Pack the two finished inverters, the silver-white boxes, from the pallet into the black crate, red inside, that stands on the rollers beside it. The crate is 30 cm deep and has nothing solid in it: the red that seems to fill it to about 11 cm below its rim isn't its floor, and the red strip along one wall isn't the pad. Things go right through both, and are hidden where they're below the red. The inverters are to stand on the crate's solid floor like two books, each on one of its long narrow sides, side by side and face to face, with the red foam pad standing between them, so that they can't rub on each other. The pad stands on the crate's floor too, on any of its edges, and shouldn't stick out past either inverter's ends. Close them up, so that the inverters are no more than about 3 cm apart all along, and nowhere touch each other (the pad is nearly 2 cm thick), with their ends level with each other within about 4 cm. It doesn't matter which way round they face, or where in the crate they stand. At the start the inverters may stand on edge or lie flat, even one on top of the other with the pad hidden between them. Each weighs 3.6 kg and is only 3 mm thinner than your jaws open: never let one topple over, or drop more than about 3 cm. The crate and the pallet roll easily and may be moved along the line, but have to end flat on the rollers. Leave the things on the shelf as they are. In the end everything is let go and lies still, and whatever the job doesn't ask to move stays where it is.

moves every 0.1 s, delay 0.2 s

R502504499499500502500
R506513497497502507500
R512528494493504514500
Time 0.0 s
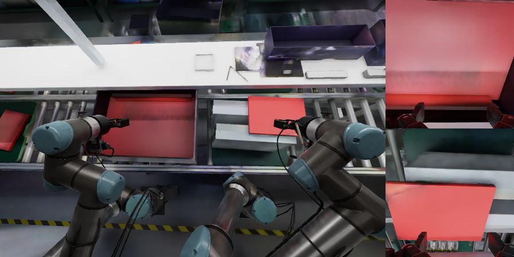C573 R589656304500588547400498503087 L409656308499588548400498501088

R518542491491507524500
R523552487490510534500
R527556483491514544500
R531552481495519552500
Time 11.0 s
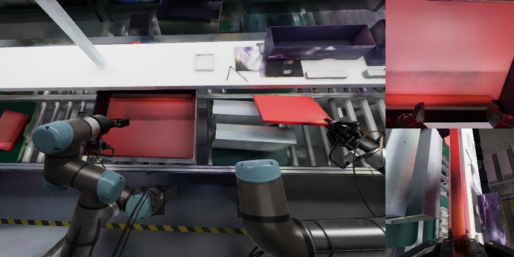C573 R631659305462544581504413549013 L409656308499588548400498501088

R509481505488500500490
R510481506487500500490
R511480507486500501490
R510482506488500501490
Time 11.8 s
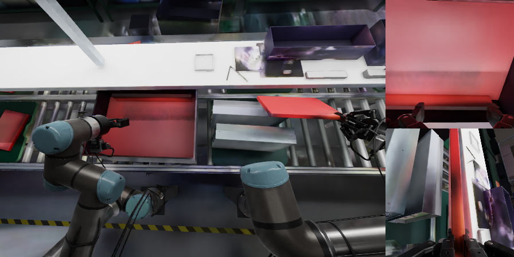C573 R635650308461559571505425566014 L409656308499588548400498501088

R510487508488500500490
R510488509487500501490
R510488510487500501490
R511487512486500501490
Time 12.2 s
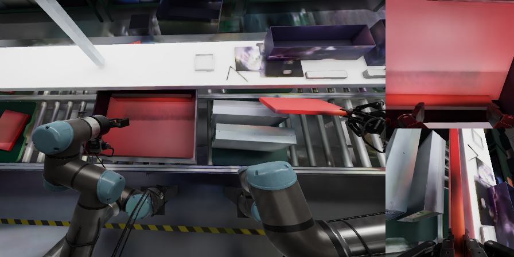C573 R638646310460566563505433574014 L409656308499588548400498501088

R512486513485500501490
R512487514484500501490
R512487515484500501490
R512488516484500501490
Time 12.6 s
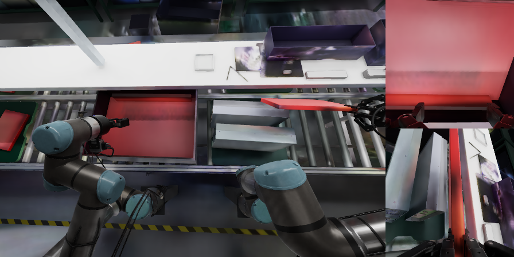C573 R641643313459573555506442581014 L409656308499588548400498501088

R511488516484500501490
R511490517484500500490
R510491518484500500490
R509492518485500500490
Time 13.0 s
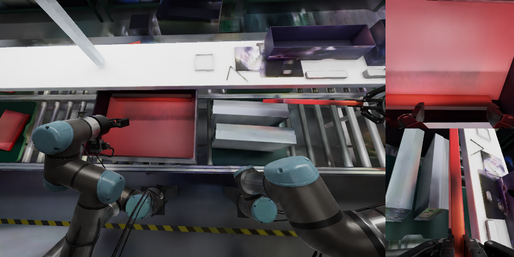C573 R643640316459579545506453588014 L409656308499588548400498501088

R508493517486500501490
R507494515488500501490
R506495514489500501490
R505496513490500500490
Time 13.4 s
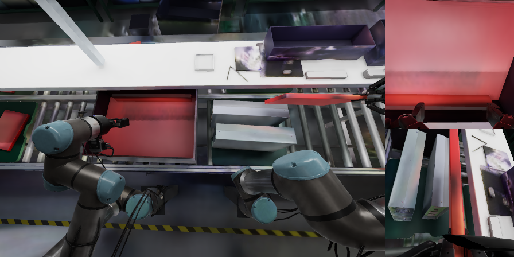C573 R646638321458584535506465593014 L409656308499588548400498501088

R504497512491500500490
R503498512491500500490
R503498511492500500490
R502498510493500500490
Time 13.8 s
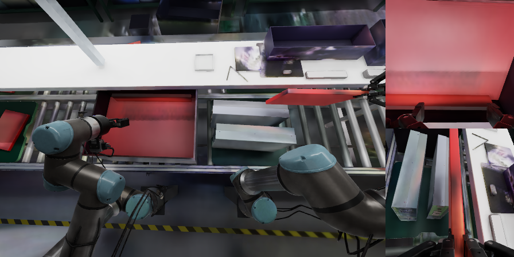C573 R647637324458586527507473596014 L409656308499588548400498501088

R502499509494500500490
R502499508495500500490
R502499507495500501490
R502499506495500501490
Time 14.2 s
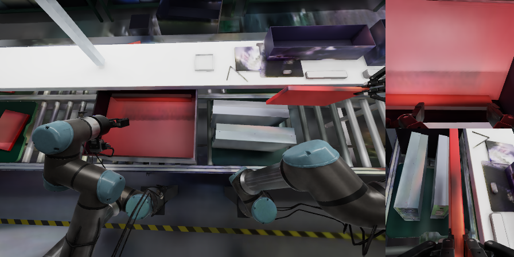C573 R647636326458588522507479597014 L409656308499588548400498501088

R502499504496500501490
R501499504497500500490
R501500504
R501500504497500500490
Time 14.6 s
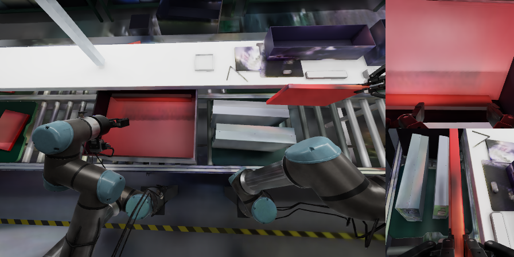C573 R648636328457588519507482598014 L409656308499588548400498501088

R501500504
R501500504
R501500504497500500490
R501500504
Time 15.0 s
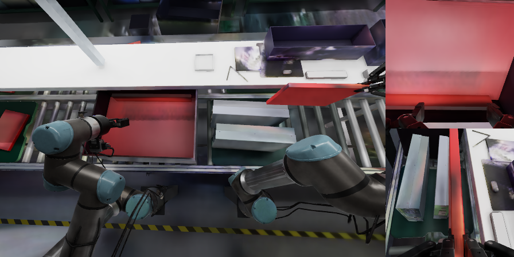C573 R648636329457589517507484599014 L409656308499588548400498501088

R501500504497500500490
R501500504
R501500503497500500490
R501500503
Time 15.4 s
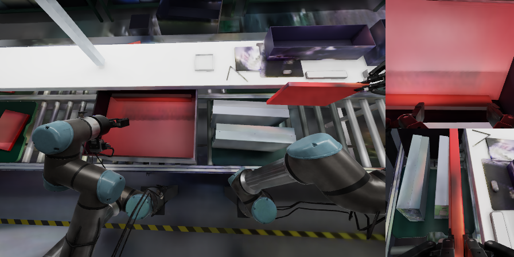C573 R648636330457589515507486599014 L409656308499588548400498501088

R501500503497500500490
R501500503
R500500502
hold
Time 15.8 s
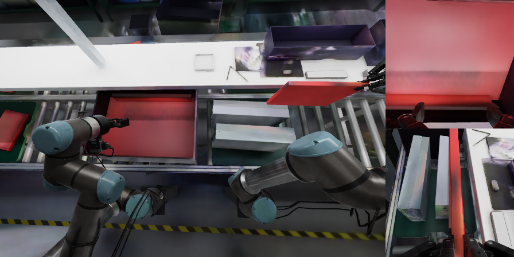C573 R648636331457589513507488599014 L409656308499588548400498501088

hold
hold
hold
hold
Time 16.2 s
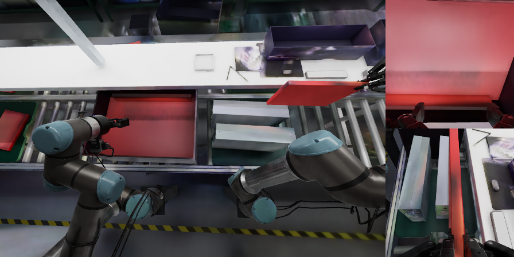C573 R648636331457589512507489599014 L409656308499588548400498501088

hold
L501500501
L504500503500499498500
L510501506500498497500
L517501511500496494500
L525501516500494492500
L533502520499492489500
L541503524499490487500
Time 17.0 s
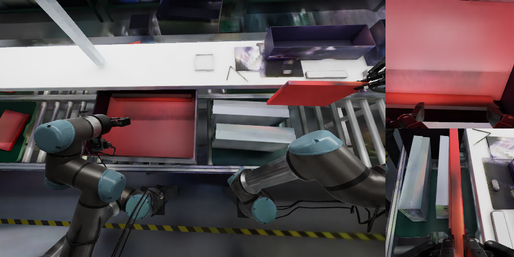C573 R648636331457589512507490599014 L411656309500588548400500499088

L549504527498489484500
L557505529497487482500
L565506530496486481500
L572507531495484479500
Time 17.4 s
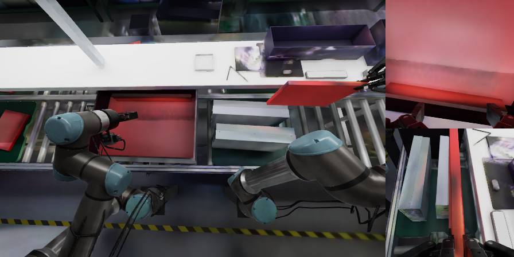C573 R648636331457589512507490599014 L420657315506588547401511492088

L579508530493483478500
L585510529492482477500
L591512527490481476500
L597513524489481476500
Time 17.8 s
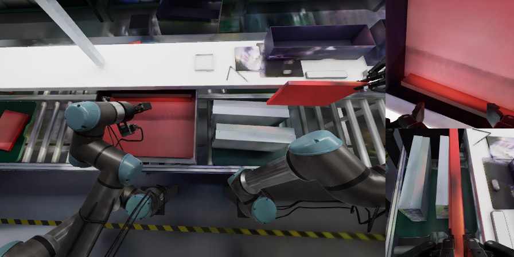C573 R648636331457589512507490599014 L437659322515588545406526478088

L601515520487480475500
L605517516485480475500
L608518511483479476500
L611520506482479477500
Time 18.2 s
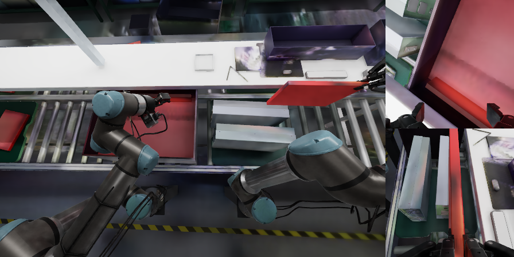C573 R648636331457589512507490599014 L459662328526588540418542461088

L612522501480479478500
L613523496479479479500
L612524490477479480500
L611525485476479481500
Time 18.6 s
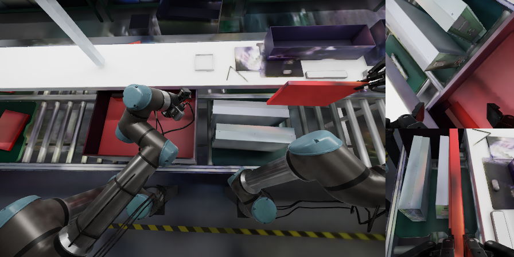C573 R648636331457589512507490599014 L486667330536587532435549441088

L609526479475480482500
L605527475475481484500
L601528471475481486500
L596528467475482487500
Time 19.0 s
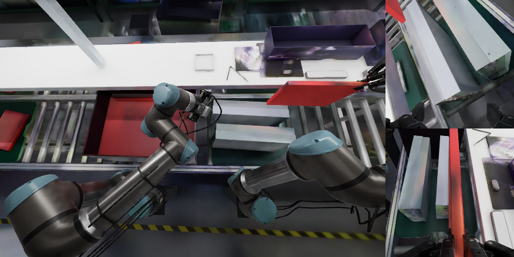C573 R648636331457589512507490599014 L515673326547586521458543420088

L591528465476483489500
L585527463476484491500
L578526463477486492500
L571524463478487494500
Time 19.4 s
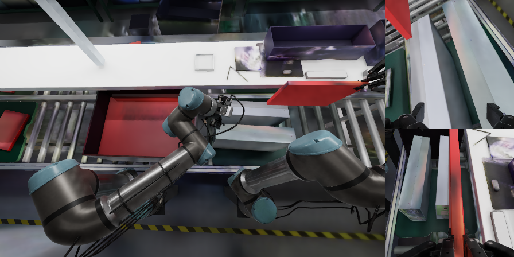C573 R648636331457589512507490599014 L535679319553584512472531409088

L564523464480488495500
L556521466482490496500
L548518469484491497500
L540515473487493498500
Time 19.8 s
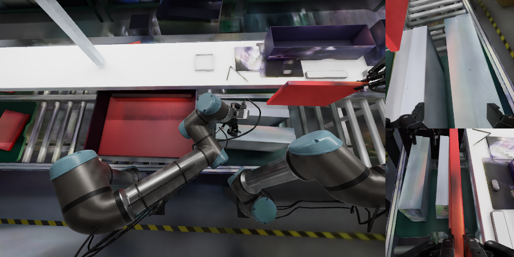C573 R648636331457589512507490599014 L553685310556583503484514402088

L531512479490494498500
L522509484493496499500
L514506490495497499500
L508503494497498499500
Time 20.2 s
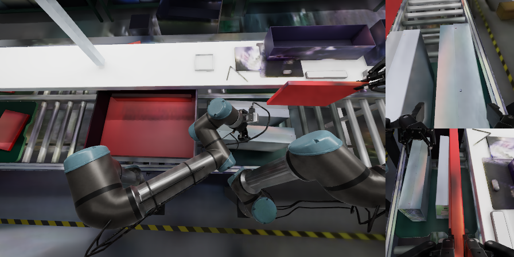C573 R648636331457589512507490599014 L563689304558582497491503400088

L505502497
L503501499
hold
hold
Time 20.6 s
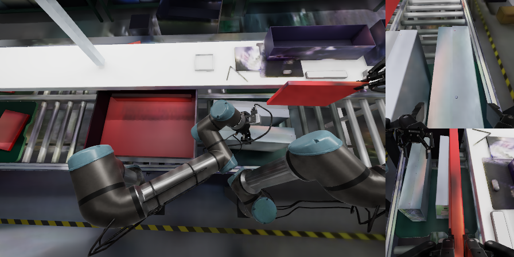C573 R648636331457589512507490599014 L565690302559581496493500400088

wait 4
L503504499
L505508499
L506509499
L507511499
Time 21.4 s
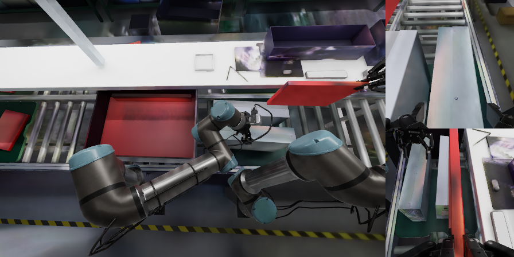C573 R648636331457589512507490599014 L566691302559581496493500400088

L508512499
L506510500
L506510500
L506509500
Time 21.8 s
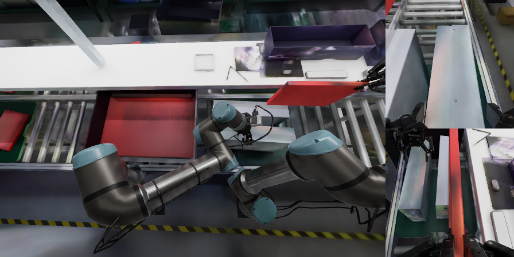C573 R648636331457589512507490599014 L568693301559581496493500400088

L507509500
L507509500
L505507500
L505507500
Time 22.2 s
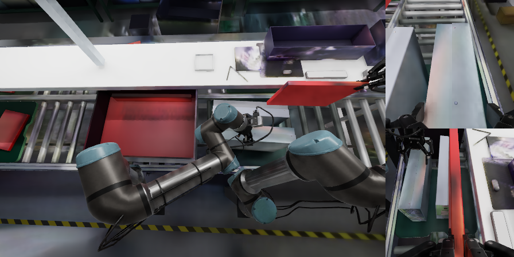C573 R648636331457589512507490599014 L569696301559581496493500400088

L505506501
L504506501
L504506501
L504505501
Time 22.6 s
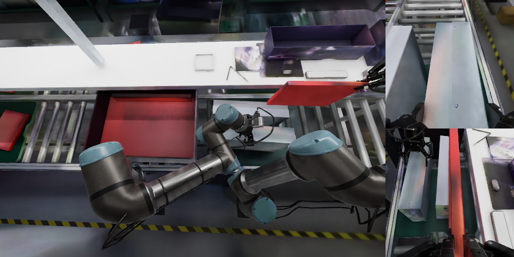C573 R648636331457589512507490599014 L571697301559581496493500400088

L504505500
L504505500
L504504500
L503504500
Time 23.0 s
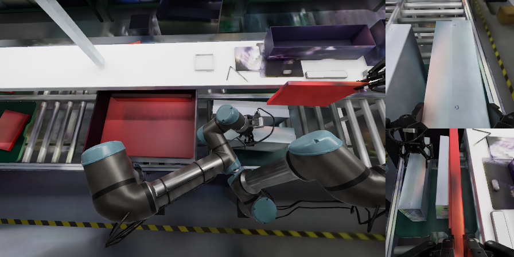C573 R648636331457589512507490599014 L572699301559581496493500400088

L503504500
L503503500
L502503500
L502503500
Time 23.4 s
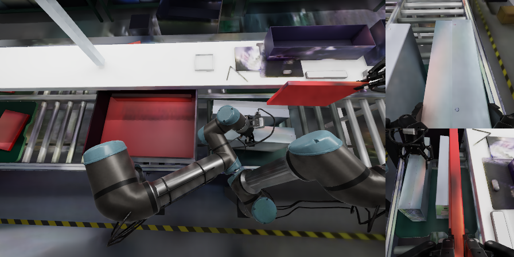C573 R648636331457589512507490599014 L572700301559581496493500400088

L502503500
L502503500
L502503500
L503503500
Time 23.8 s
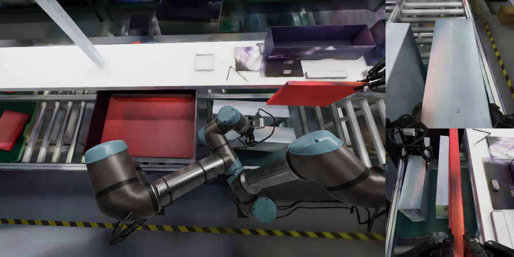C573 R648636331457589512507490599014 L573701301559581496493500400088

L503503500
L503503500
L502502500
L502501501
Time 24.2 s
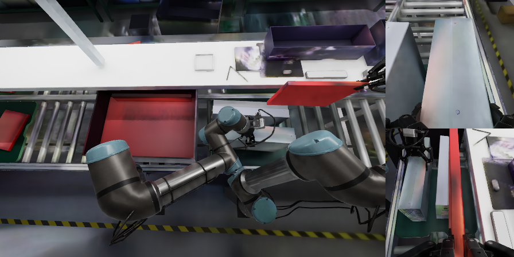C573 R648636331457589512507490599014 L573702301559581496493500400088

hold
hold
hold
hold
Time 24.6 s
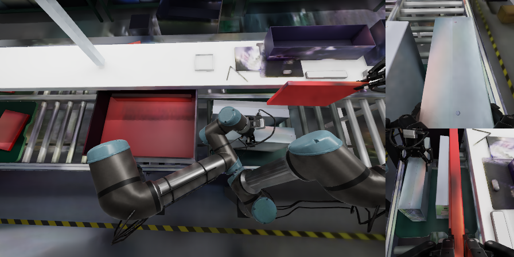C573 R648636331457589512507490599014 L574702301559581496493500400088

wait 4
L499500500500501500460
L499500500500501500460
L499500500500500500460
hold
L500500500500500500460
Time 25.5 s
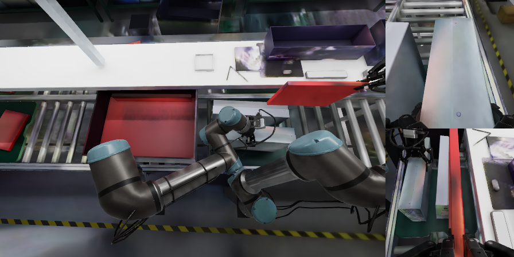C573 R648636331457589512507490599014 L574702301559581496493500400087

L500500500500500500460
L500500500500500500460
hold
hold
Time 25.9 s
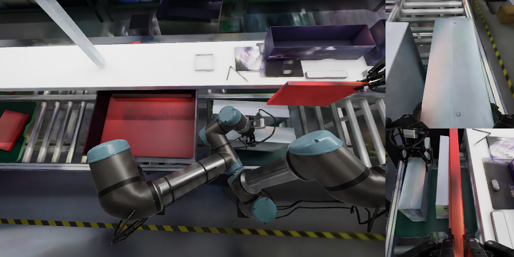C573 R648636331457589512507490599014 L574702301559581496493500400086

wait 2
L500499500
L500499500
L500498500
L500497500
L500496500
L500495500
L500494500
L500493500
L500490500
L500488500
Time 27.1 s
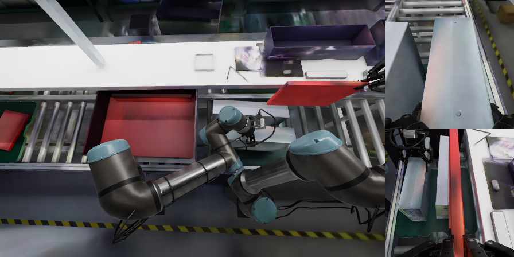C573 R648636331457589512507490599014 L574702301558581495493500400086

L500485500
L501482500
L502479500
L503476500
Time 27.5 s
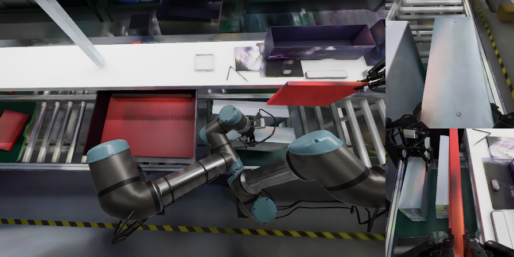C573 R648636331457589512507490599014 L573702301557582495493499400086

L503474501
L503474500
L503478500
L503481500
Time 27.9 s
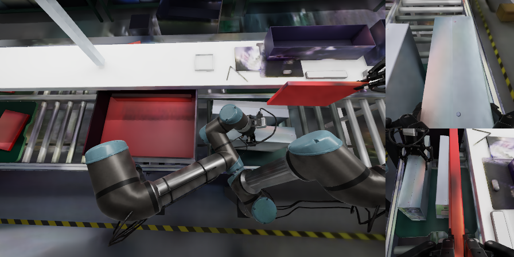C573 R648636331457589512507490599014 L573699301557582495493499400086

L503484500
L503486500
L503487500
L503487500
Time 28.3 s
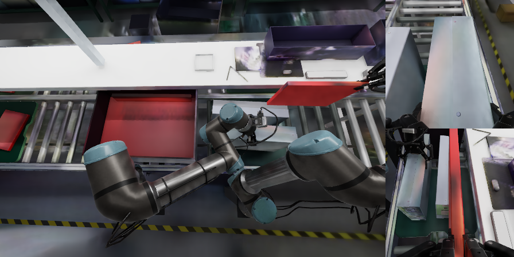C573 R648636331457589512507490599013 L573697301557582495493499400086

L503488500
L503488500
L503488500
L503488500
L503488500
L503488500
L503488500
L503488500
L501482501
L499476501
L498471501
L498470501
L497468501
L497467501
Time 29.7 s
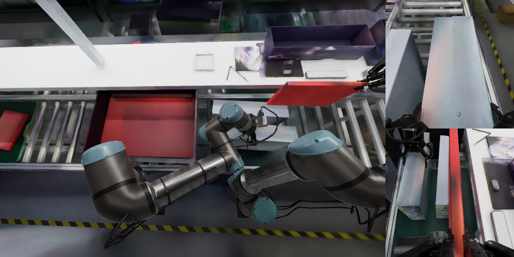C573 R648636331457589512507490599013 L572695301557582495493499400086

L497466501
L496465501
L496464501501499498490
L496464501
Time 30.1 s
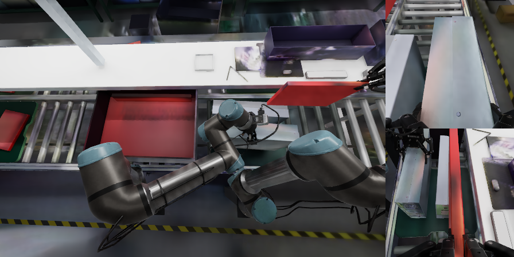C573 R648636331457589512507490599013 L571690301557582495493499400086

L496464501
L497469501
L497469501
L496469501
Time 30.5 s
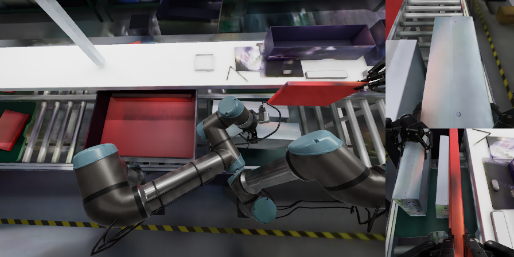C573 R648636331457589512507490599013 L570685301557582495493499400086

L496467501
L495465501
L495464501
L495464501
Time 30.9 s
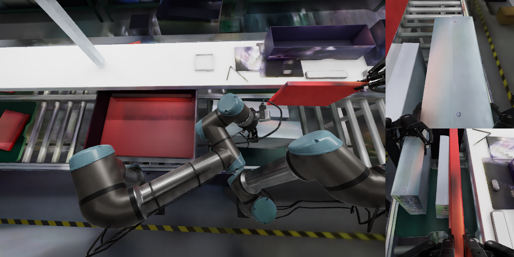C573 R648636331457589512507490599013 L569680302556582495494499400086

L495464501
L496465501
L496465501
L496465500501499498490
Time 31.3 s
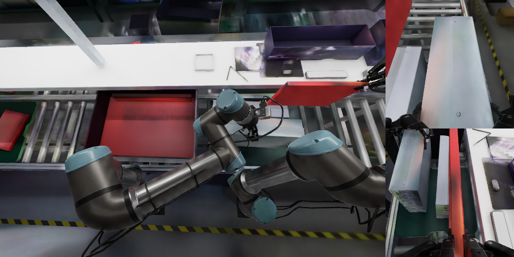C573 R648636331457589512507490599013 L567674302556582496494499400086

L495465500
L495464500
L494464501
L494464501
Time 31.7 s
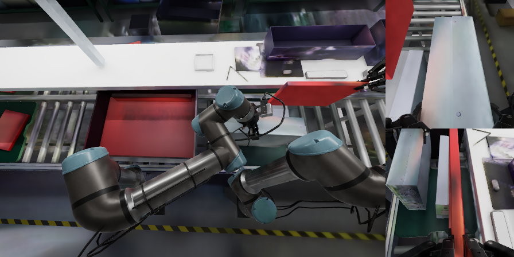C573 R648636331457589512507490599013 L566669302556583496494499400086

L494464501
L495466501
L495466500
L495465500
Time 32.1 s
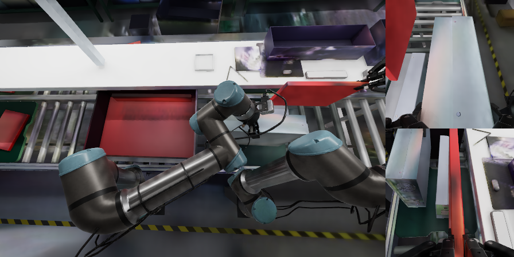C573 R648636331457589512507490599013 L564663302556583496495499400086

L495465500
L495464500
L494464500
L494464500501499498490
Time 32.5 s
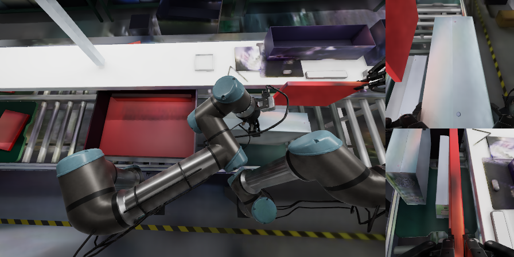C573 R648636331457589512507490599013 L563658303556583496495499400086

L494464500
L494466500
L494466500
L494466501
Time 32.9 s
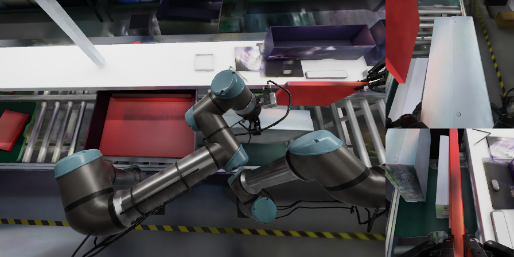C573 R648636331457589512507490599013 L562652303556583496495499400086

L494465500
L494464500
L494464500
L493464500
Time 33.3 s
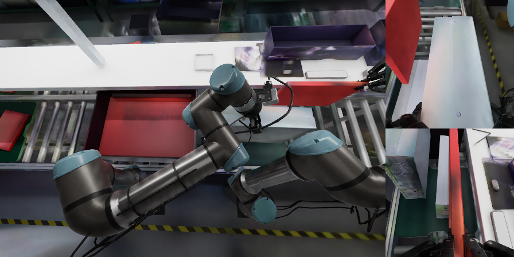C573 R648636331457589512507490599013 L560646303556583497496499400086

L493464500
L494466500
L493466500
L492467500501499498490
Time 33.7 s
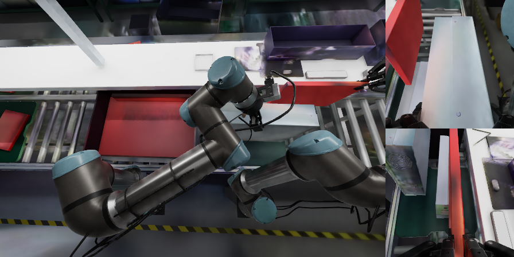C573 R648636331457589512507490599013 L559640303556583497496499400086

L491467500
L490466500
L490466500
L489466500
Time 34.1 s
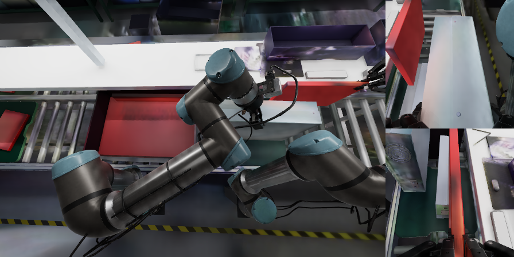C573 R648636331457589512507490599013 L557635304556583497496499400086

L489466500
L490468500
L487470500
L484473500
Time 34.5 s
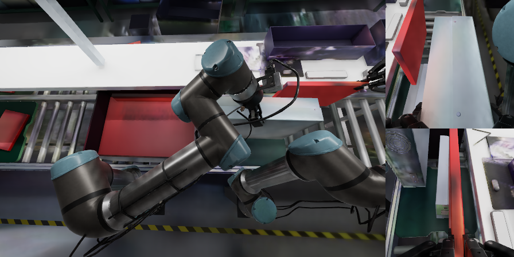C573 R648636331457589512507490599013 L555630304556583497497499400086

L481475501
L479477501
L478477501
L478478501
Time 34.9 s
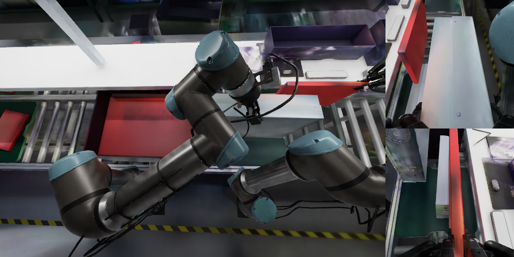C573 R648636331457589512507490599013 L551626305556583497497499400086

L477478501
L480479501
L479482501
L478484501
